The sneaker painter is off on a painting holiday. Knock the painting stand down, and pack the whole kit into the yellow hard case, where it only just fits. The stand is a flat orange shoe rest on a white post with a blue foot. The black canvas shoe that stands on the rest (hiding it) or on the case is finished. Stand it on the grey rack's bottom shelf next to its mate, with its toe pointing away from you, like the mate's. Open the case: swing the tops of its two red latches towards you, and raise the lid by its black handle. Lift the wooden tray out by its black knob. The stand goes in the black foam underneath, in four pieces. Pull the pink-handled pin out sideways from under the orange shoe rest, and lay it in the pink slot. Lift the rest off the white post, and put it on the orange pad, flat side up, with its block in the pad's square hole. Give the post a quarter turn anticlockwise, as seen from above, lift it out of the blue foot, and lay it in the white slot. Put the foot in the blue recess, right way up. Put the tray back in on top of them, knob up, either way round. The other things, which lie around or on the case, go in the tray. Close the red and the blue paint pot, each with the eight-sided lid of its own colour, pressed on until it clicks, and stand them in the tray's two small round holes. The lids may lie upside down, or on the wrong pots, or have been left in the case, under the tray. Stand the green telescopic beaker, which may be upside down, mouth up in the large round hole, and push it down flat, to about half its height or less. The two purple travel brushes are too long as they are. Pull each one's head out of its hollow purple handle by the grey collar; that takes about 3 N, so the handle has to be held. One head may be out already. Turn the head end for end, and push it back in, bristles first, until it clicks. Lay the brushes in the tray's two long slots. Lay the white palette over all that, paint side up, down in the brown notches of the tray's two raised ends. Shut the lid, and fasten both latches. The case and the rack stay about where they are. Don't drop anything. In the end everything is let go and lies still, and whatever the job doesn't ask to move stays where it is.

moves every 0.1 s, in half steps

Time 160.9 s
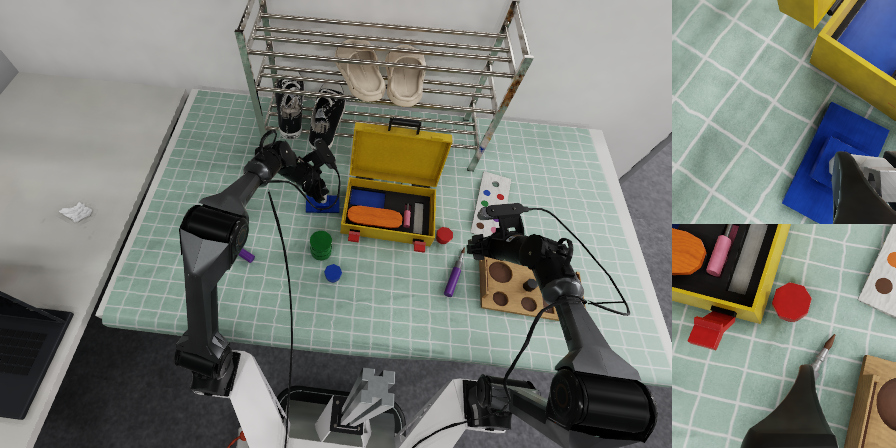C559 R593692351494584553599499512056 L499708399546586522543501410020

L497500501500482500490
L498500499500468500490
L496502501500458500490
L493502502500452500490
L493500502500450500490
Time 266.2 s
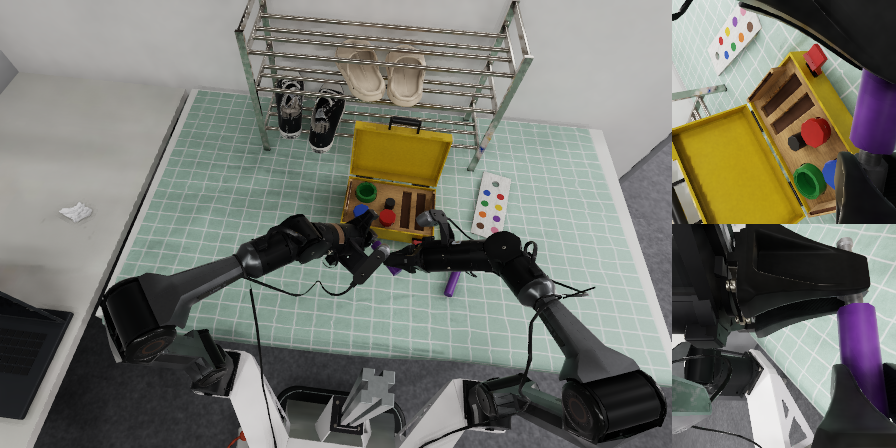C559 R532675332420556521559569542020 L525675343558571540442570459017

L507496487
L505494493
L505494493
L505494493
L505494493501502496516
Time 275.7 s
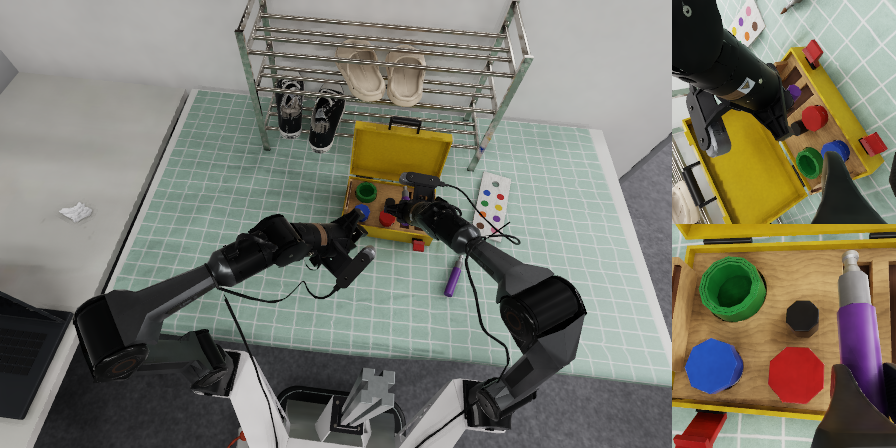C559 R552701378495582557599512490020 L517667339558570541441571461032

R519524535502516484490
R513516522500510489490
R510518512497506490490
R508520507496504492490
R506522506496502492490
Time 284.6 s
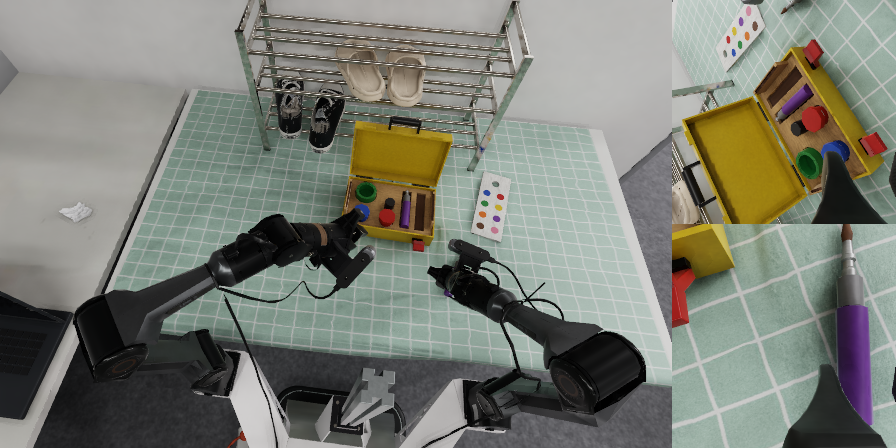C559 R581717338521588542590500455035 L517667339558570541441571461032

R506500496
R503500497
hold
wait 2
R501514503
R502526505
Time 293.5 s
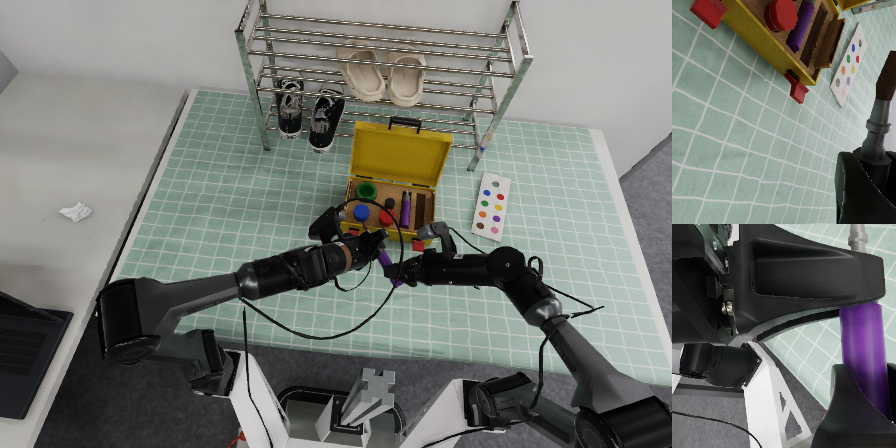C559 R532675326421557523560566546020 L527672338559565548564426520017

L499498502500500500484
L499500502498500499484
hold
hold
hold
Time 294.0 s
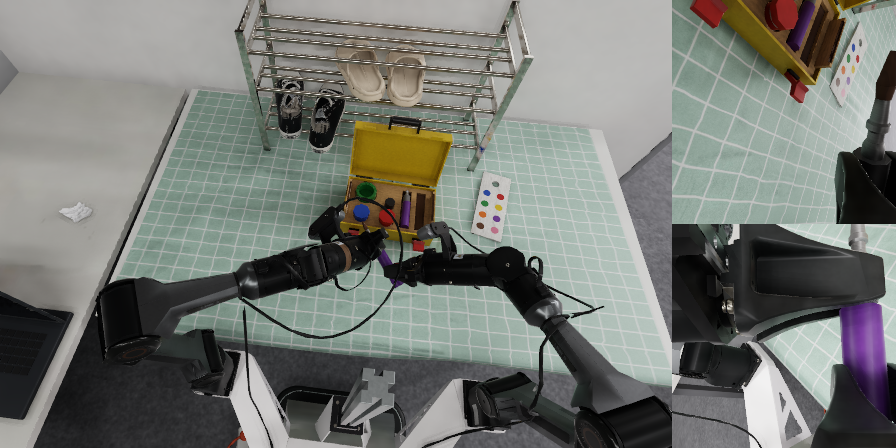C559 R532675326421557523560566546020 L527672338560565547564426521017

hold
L497498501504496501490
L495498502506494502490
L493496508506494502490
L489494513504496501490
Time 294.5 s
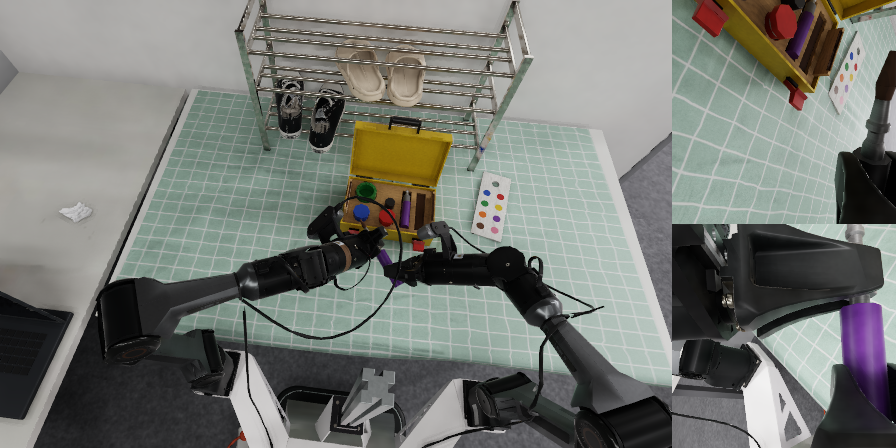C559 R532674326421557523560565546020 L526671339558564550564426521017

L492494512
L492494512
L486492521
L482490527
L481488529500504500490
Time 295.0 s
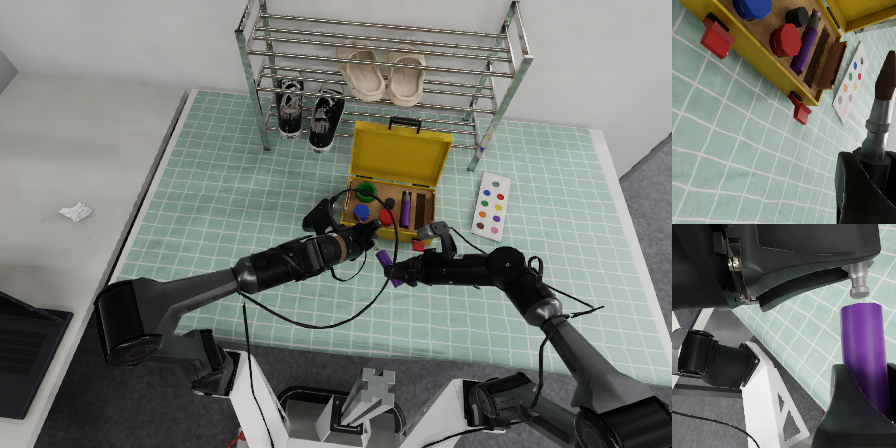C559 R532675326421557523561565546020 L524671344556565551565427521017

L489486517
L498482512500506494490
L500478511501504492490
L500476511501504492490
L500478511501504492490
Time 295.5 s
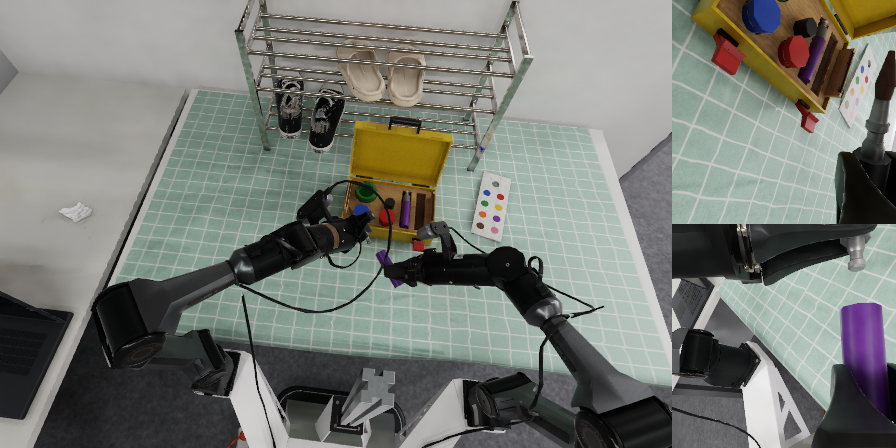C559 R532675326421557523560565546020 L521672348556567548566429522017

L500478511503504492490
L500478513503504492490
L503478510503502492490
L505478504503502492490
L509480499502502494490
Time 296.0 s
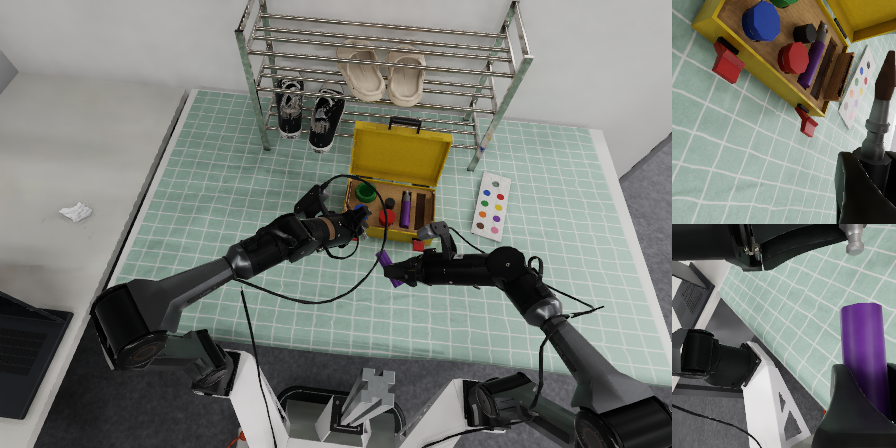C559 R532675326421557523560565546020 L519672350557567547566428522017

L509482499502502494490
L509482499502500494490
L507486498
L505488498
L503490499
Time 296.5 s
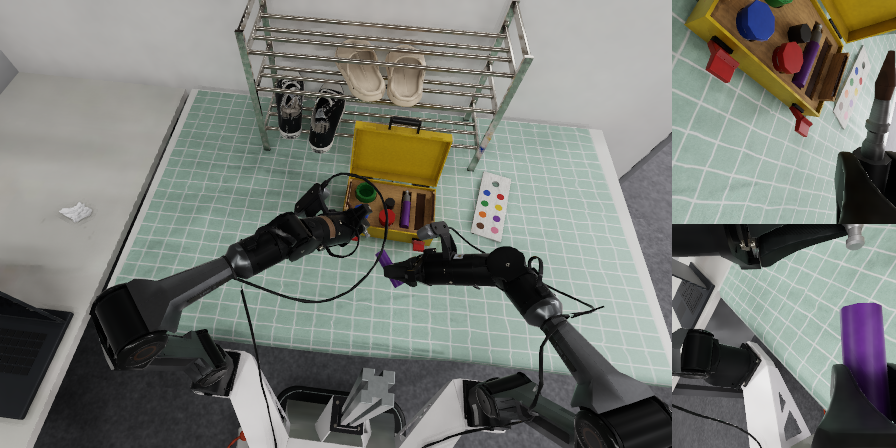C559 R532675326421557523560565546020 L520671350558566547565427522017

L503492499
L503494499
L503494499
L501496498
hold
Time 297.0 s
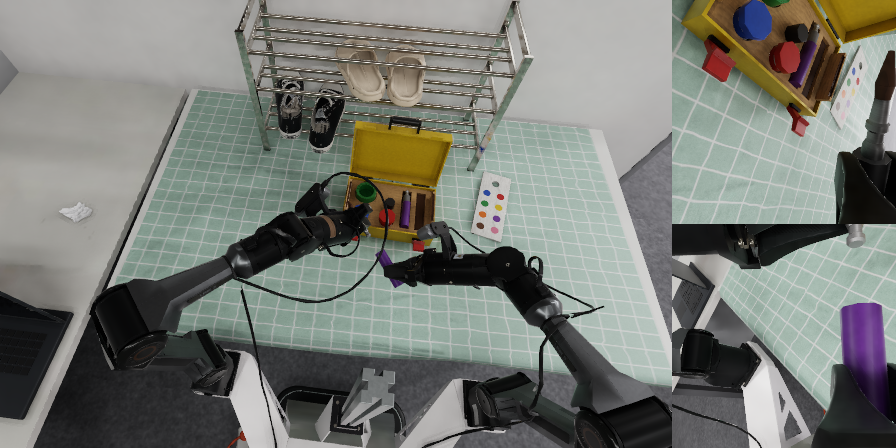C559 R532675326421557523560565546020 L520670350559565548564426522017

hold
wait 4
L500502500528530523490
L500500500555558543490
L500502500576578561490
L500504500581584565490
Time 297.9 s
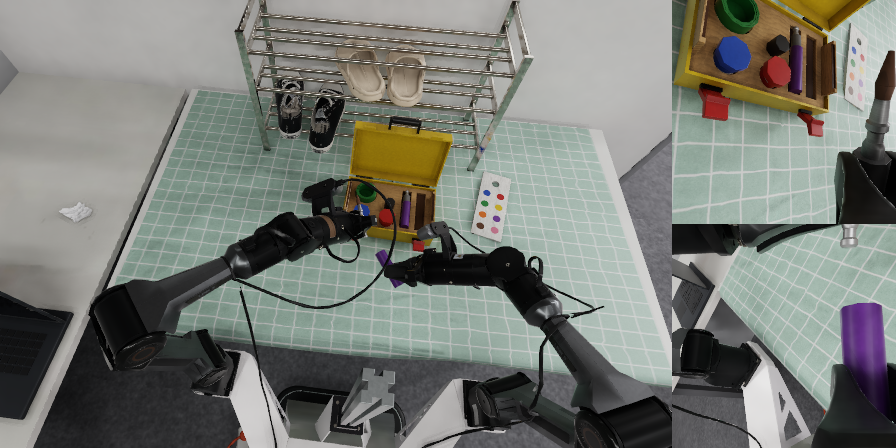C559 R532675326421557523560565546020 L520669350559565548579443479017

L498506499582586568490
L498506499583588570490
L496508499581586570490
L496508499581586570490
L496508499579586569490
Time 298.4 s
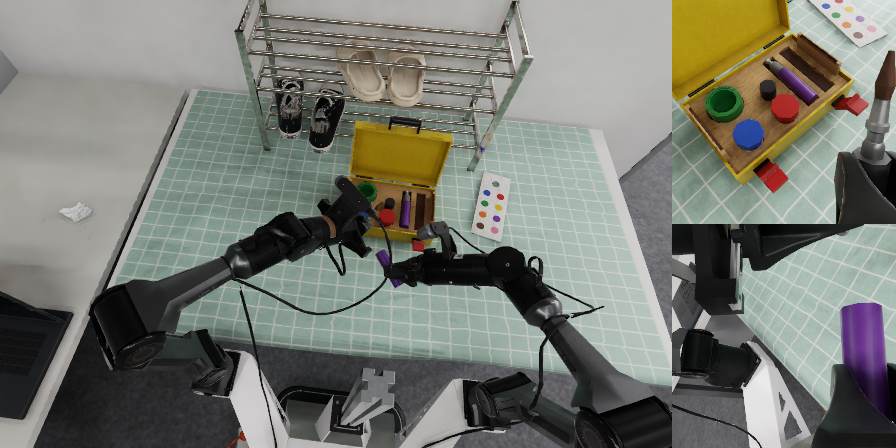C559 R532675326421557523560565546020 L522668350560564548555511417017

L494510498579586569490
L494510498579584569490
L494510500579584569490
L494510500579584571490
L492510499579584571490
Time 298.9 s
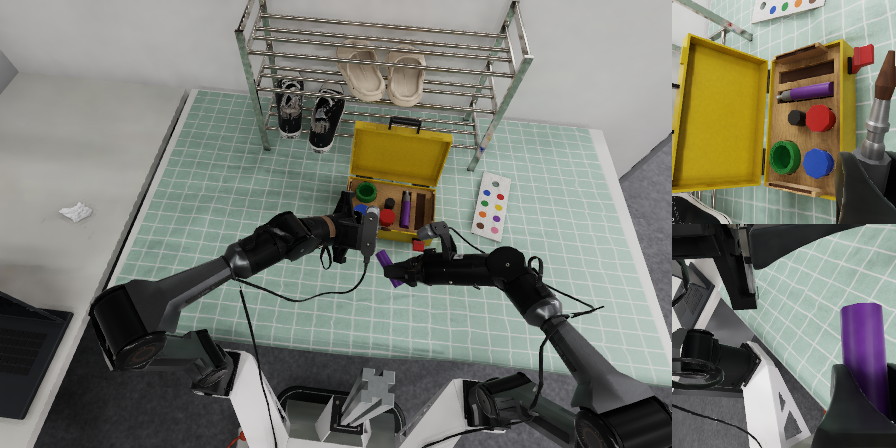C559 R532675326421557523560565546020 L522669349560564548489566426017

L494510500579584571490
L493508502581584571490
L495508502555556549490
L495508502527528527490
L494510504505508510490
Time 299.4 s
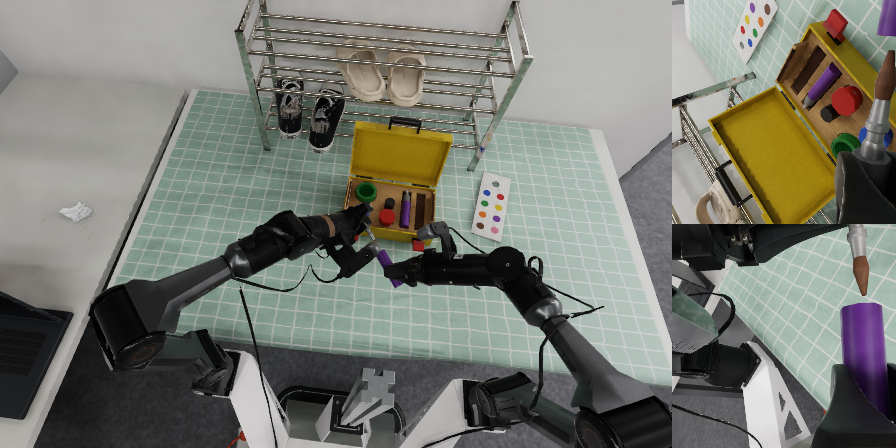C559 R532675326421557523560565546020 L521669349559564548436574480017

L495510502
L495510502
L496510501495498502490
L496510501
L497508501
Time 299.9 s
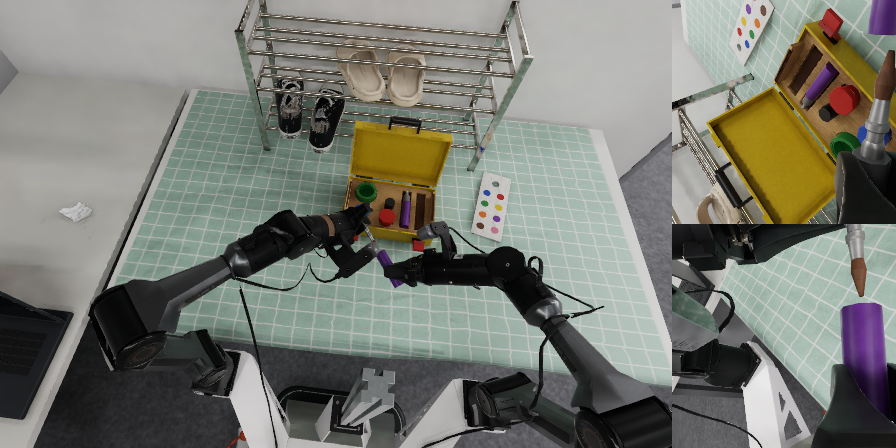C559 R532675326421557523560565546020 L521669349559565548435573481017

L500506500
L500504500
hold
hold
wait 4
L505500493
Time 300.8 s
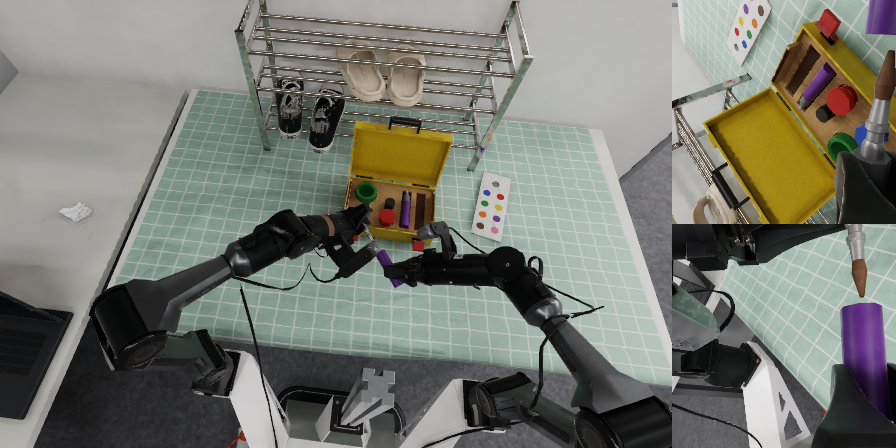C559 R532675326421557523560565546020 L520670349558566548435573479017

L507502486498502499490
L508502484
L511502481498504499490
L513504475
L515504471
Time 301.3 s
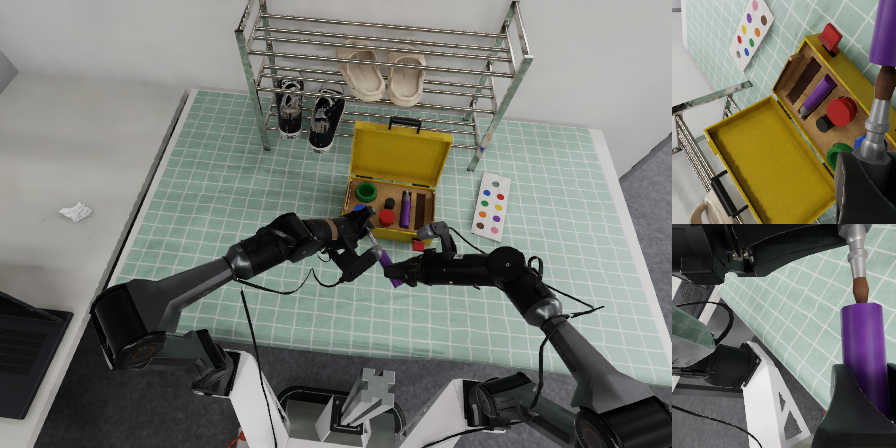C559 R532675326421557523560565546020 L523670346560566546436573478017

L515508469
L514510467
L517510466
L517510466
L516508467
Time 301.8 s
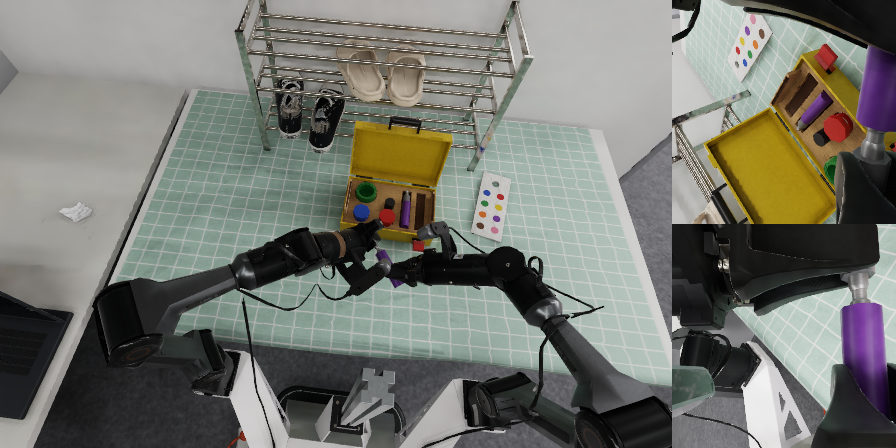C559 R532675326421557523560565546020 L525671340559566546435573478017

L515508471
L515506471
L515504476
L508502488
L505500493
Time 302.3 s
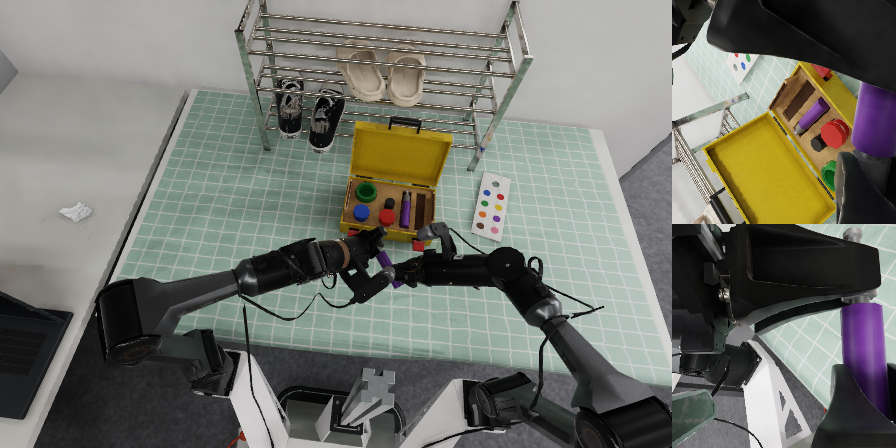C559 R532675326421557523560566546020 L527672337558567547435573477017

L505500493
L505500493502504501516
L505500493502504501516
L503500497500504500513
hold
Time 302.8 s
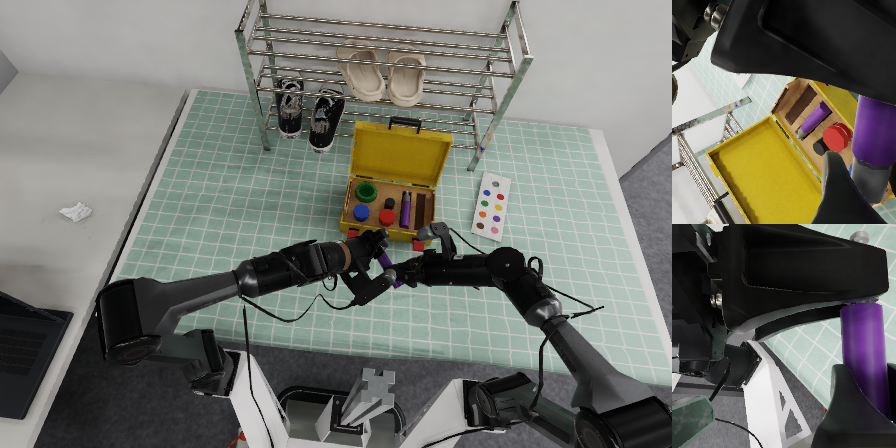C559 R532675326421557523560566546020 L528672336559566546435573479032

hold
hold
L495500507
L494498511
L492494516
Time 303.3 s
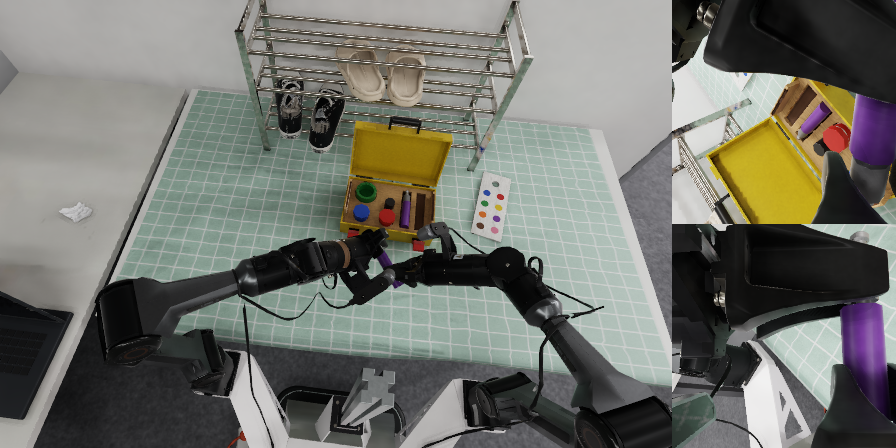C559 R532675326421557523560566546020 L527672337559567545434572480032

L492492516501498498500
L493490514
L497490509
L498490506
L499490504
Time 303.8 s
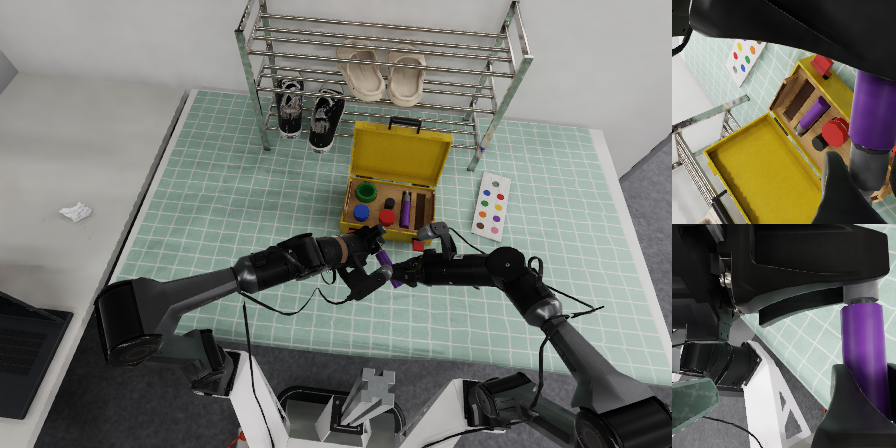C559 R532675326421557523560566546020 L526672339559567545434572479032

L499490502
L499490502
L499490502
L499492502
L499492502
L501492503
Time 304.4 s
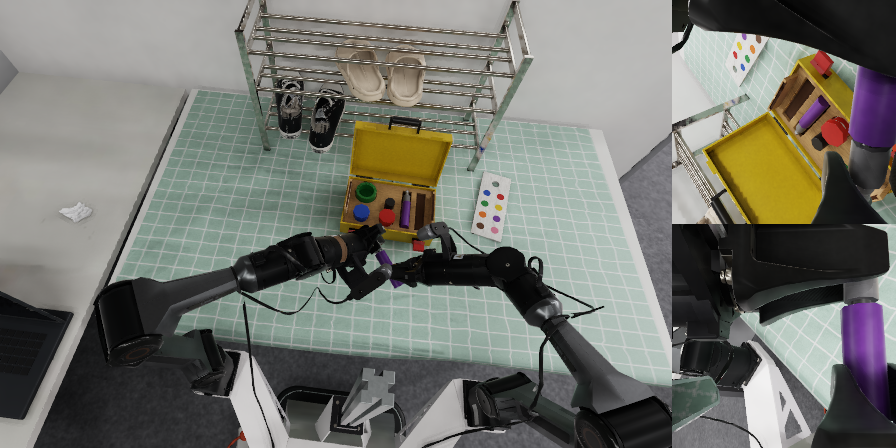C559 R532675326421557523560566546020 L526672339559567545434572479032

L502492501
L500494500
hold
hold
hold
hold
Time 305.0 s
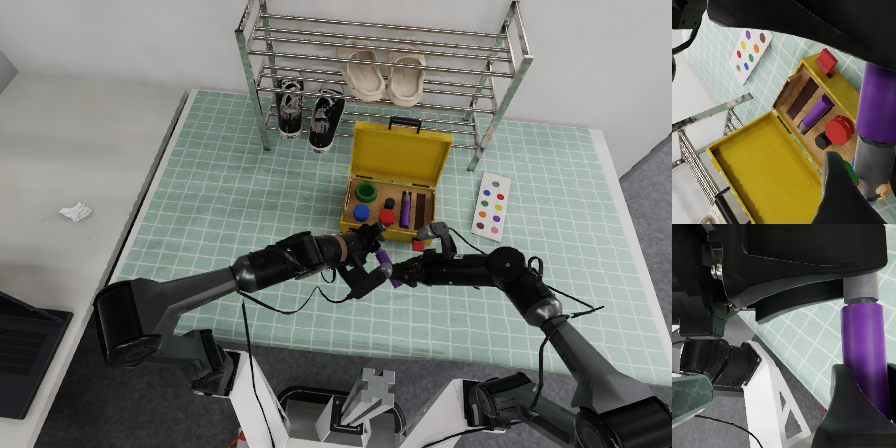C559 R532675326421557523560566546020 L526671339560566546435573479032

L500502500500500500469
L500502500500500500469
L500502500500500500483
L501502498500500500484
L500502500500500500484
L500502500500500500484
L502504494
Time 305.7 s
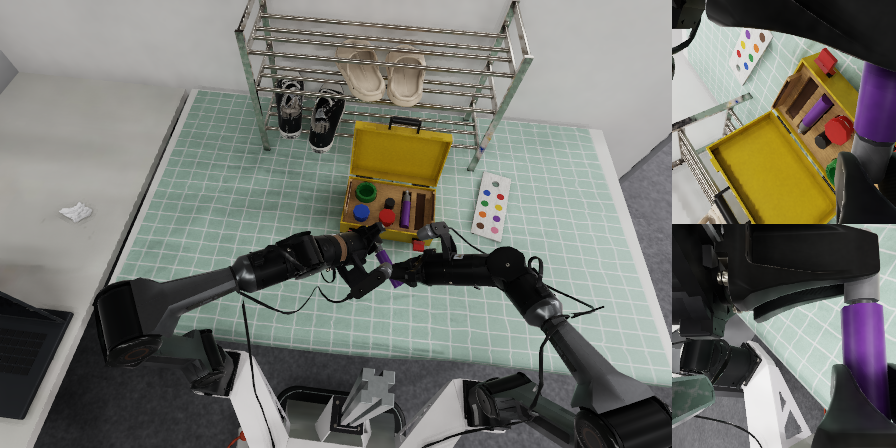C559 R532675326421557523560565546020 L526671339559566546435573479017

L506506489
L507508487
L508508484
L509508482
L511508483
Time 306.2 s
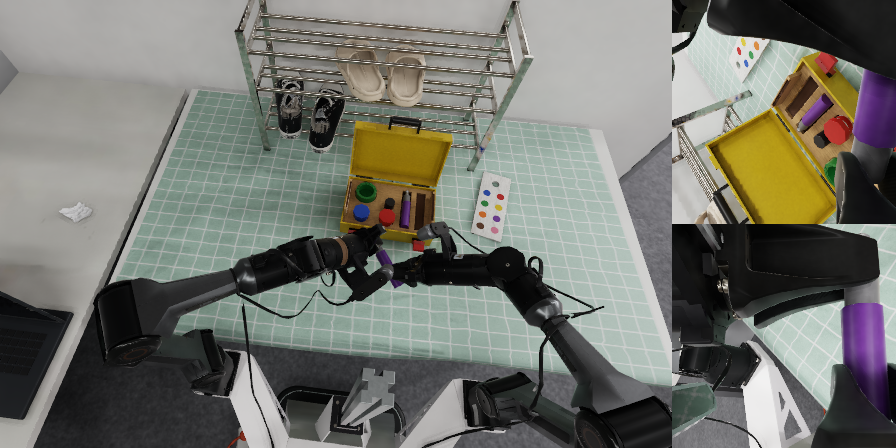C559 R532675326421557523560565546020 L526672338559566547436573478017

L509508482
L508506484
L508506484499506504490
L508506484499506504490
L508506484499506502490
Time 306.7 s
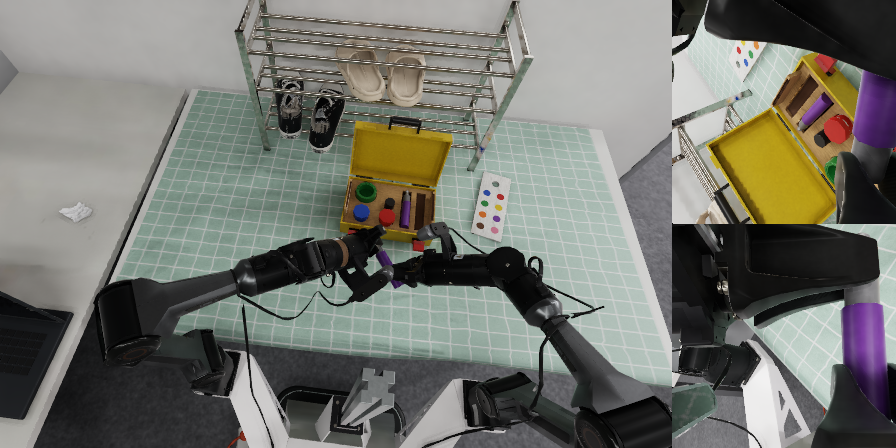C559 R532675326421557522560565546020 L526672338558566548435573479017

L507506486
L508504488
L508504488
L508502490
R501496504 L507502492
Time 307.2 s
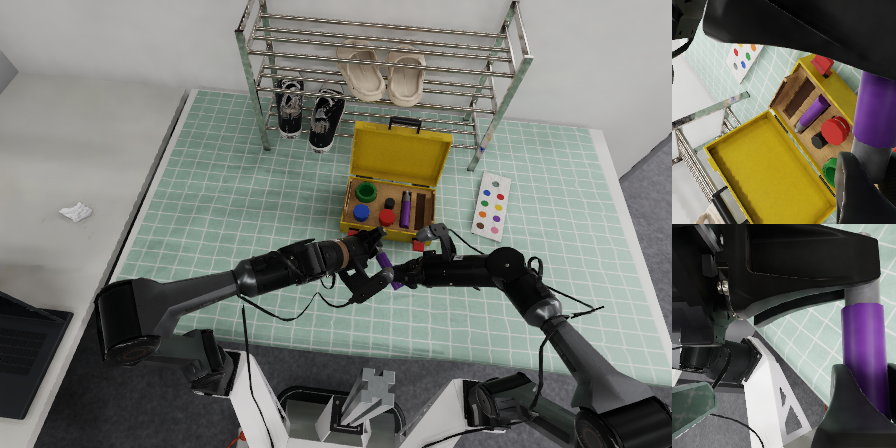C559 R532675325421557521560566546020 L526672337558566547434572479017

R501496504 L506502494
R501496504 L506500494
R499496504 L506500494
R499496504 L506500494
R501496504 L506500494
R501496504 L506500494
R501496504 L506500494
R501496504 L506500494
R501496504 L506500494
R499496504 L506500494498502499516
R499496504 L506500494498502499516
R501496504 L508500494498502499513
L495502515
R503504499 L488502521501494503500
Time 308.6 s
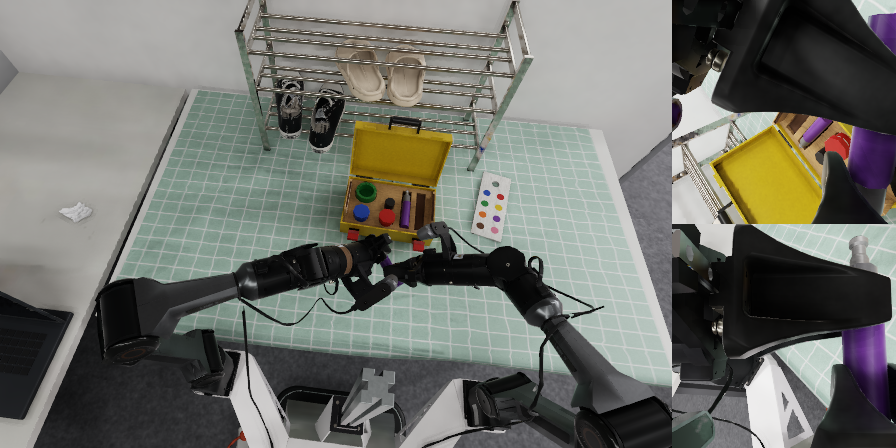C559 R532674326420556522560566546020 L529672334561566544435573481031

R501504498 L489502519501494503500
R501504498 L492500516
L495500509
L479484499
L461468490
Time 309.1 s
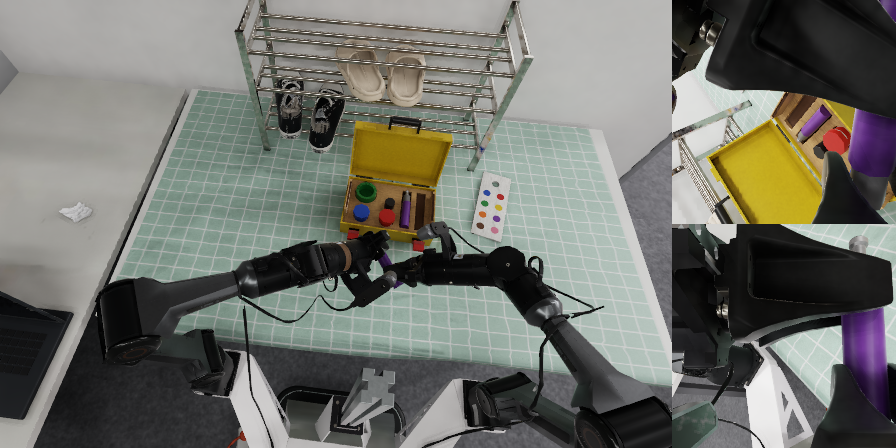C559 R532674326420556522560566546020 L527672335559567545434572480031

R511512517500506494490 L448454486502498501500
R521522535498512487490 L444446480
R533532556497520480490 L461462484
R540538572494526475490 L478478490
R535532562495524479490 L489490494
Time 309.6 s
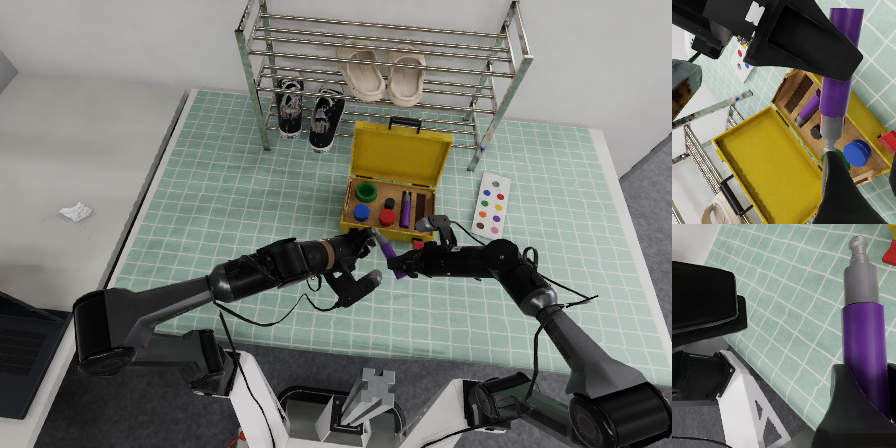C559 R536679333429565528570559540020 L520665333559566546434572480031

R536532564495524477490 L493492495
R540534567495526477490 L495492496
R535528562497524480490 L495492496
R538530565497524478490 L495494496
R539532569498526476490 L497496497
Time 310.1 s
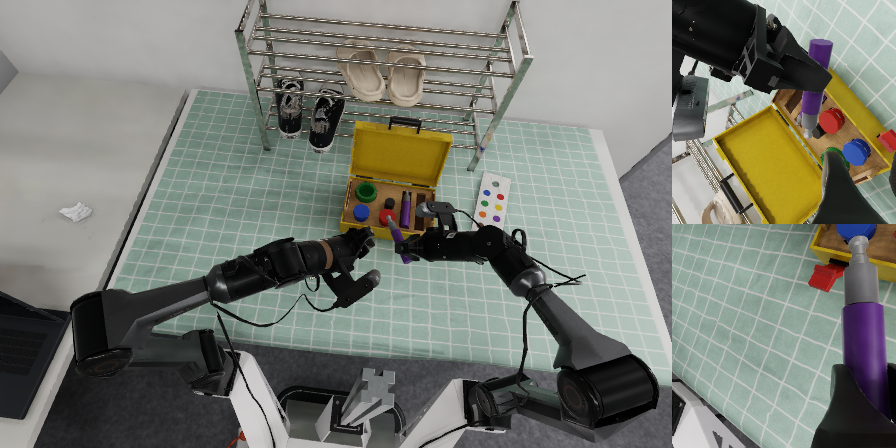C559 R543686346445576536584548527020 L520664333559566546435573479031

R535530562497522480490
R536530564497524478490
R538532567498526476490
R533526561499524478490
R536528564499524478490
